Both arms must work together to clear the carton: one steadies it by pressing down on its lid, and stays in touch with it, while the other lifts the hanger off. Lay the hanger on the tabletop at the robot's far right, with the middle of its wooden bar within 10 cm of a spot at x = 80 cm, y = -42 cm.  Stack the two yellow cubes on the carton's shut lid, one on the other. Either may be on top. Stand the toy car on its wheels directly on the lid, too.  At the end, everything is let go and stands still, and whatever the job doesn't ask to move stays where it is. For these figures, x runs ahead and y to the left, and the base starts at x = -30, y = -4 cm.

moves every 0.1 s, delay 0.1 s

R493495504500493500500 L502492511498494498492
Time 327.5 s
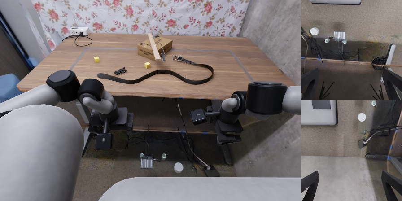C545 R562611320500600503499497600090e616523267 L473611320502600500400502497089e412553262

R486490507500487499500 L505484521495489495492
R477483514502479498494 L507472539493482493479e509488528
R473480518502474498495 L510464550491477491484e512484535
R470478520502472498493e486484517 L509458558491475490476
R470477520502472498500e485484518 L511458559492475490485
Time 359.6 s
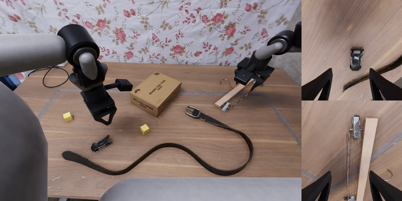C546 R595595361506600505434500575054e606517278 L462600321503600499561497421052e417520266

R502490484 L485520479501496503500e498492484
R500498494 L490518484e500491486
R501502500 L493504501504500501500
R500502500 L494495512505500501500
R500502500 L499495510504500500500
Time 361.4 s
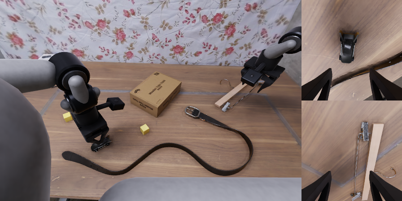C546 R595591356506600506435500576054e608512270 L456609313499600501563502423053e416520260

L500526498498506500495
L500530495497506500495
L502525496498504499500
L502520495
L501518495
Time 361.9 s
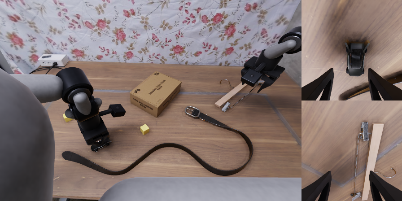C546 R595591356506600506435500576054e608512270 L455618314498600502558502418048e415523262

L501519496
L502513495
L502507496
L501503497
L501503497
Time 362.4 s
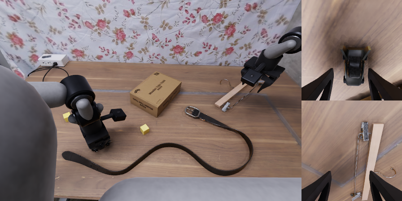C546 R595591356506600506435500576054e608512270 L456623313499600500558501418048e415526263

L501503497
L501503497
L500503497
L500502497
hold
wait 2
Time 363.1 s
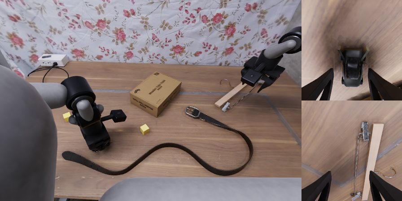C546 R595591356506600506435500576054e608512270 L456624312499600500558500418048e415526263

L500500499500500500463
L500500500500500500463
L500500500500500500478
L500500500500500500486
L501500500500500500486
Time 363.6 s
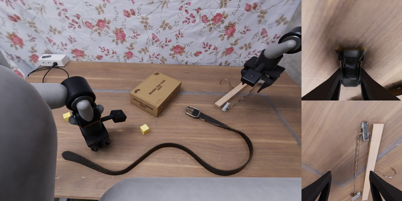C546 R595591356506600506435500576054e608512270 L456624312499600500558500418026e415526263

L500500500500500500486
L501491500
L502482501
L504466507
L509453512
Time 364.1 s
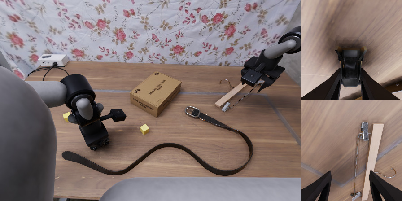C546 R595591356506600506435500576054e608512270 L456619312498600498558500419026e416524264

L517446524502502500490
L523446529501504500490
L536463540501507499490
L539478549501508499490e530495543
L544491551500509499490e537496546
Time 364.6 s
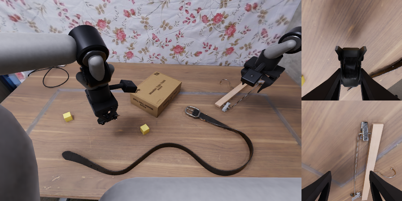C546 R595591356506600506435500576054e608512270 L468600328499600498553499415026e424519273

L546492552501511500490
L548493554502511500490
L546496549501511500490
L546496550501511499490
L546494550501511499490
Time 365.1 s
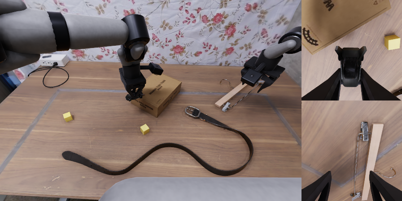C546 R595591356506600506435500576054e608512270 L488599355500600499537499407026e446520293

L546494550501510500490
L547496549501510500490
L546498545500510500490
L545499541500510500490
L533510525499507500490
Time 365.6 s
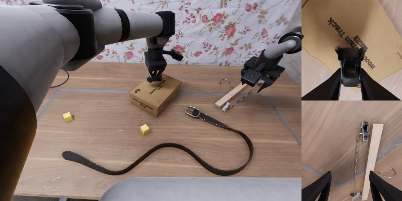C546 R595591356506600506435500576054e608512270 L506598379499600501524501403026e470522303

L522521511499504499490
L511521503
L502515501
L500509501
L499507502
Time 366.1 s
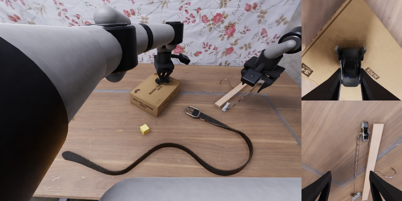C546 R595591356506600506435500576054e608512270 L513606384500600499519499402026e483529305

L502503501
L502500501
hold
hold
hold
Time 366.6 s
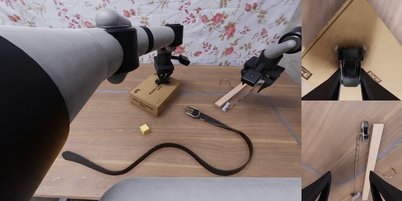C546 R595591356506600506435500576054e608512270 L513607384500600500518500402026e484529305

L499500501500499500522
L499500501500500500522
L500500500500500500517
hold
hold
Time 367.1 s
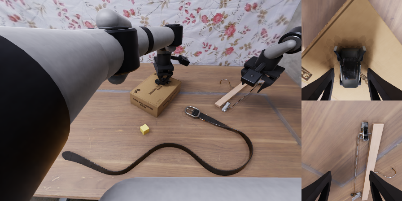C546 R595591356506600506435500576054e608512270 L513607384500600500519500402047e483529305

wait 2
L500486500
L500473499
L495466487500510500500
L491468474500519500500
L481483464500525500500
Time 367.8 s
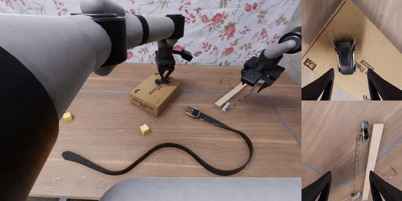C546 R595591356506600506435500576054e608512270 L514597378501600499504499400047e474523303

L474494462501527501500
L475502458500528501500
L478503456499528500500
L480500457500528499505e458487476
L480500459501529500505e462488475
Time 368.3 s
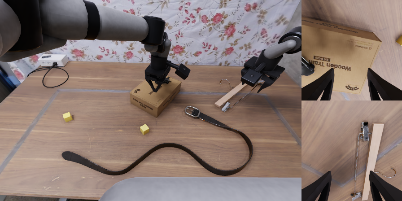C546 R595591356506600506435500576054e608512270 L506597356501600499452499412048e451513293

L478506456501528500505
L478511452500527500500
L481515458500519500500
L484519464501512500500
L489522472501506500500
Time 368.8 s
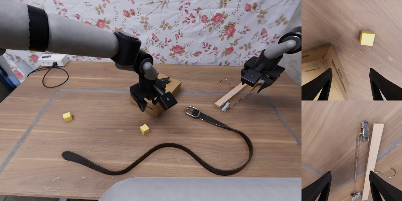C546 R595591356506600506435500576054e608512270 L497604334500600500422500438053e438509283

L492522476
L496512489e493507498
L498505495e494506499
L499501498
L499500498
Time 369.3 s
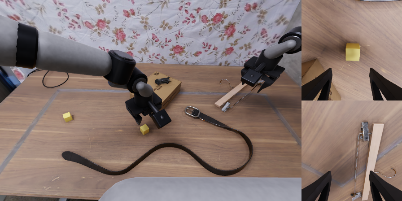C546 R595591356506600506435500576054e608512270 L495609329501600501420501440053e435510280

L499500498
hold
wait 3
L500510499500501500500
L500519498
L500524497499501500495
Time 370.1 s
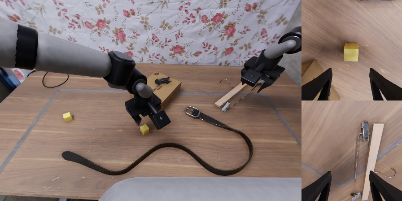C546 R595591356506600506435500576054e608512270 L495612328500600501419500441053e435512281

L500526496499501500495
L499522500
L500519500
L500516501
L499516501
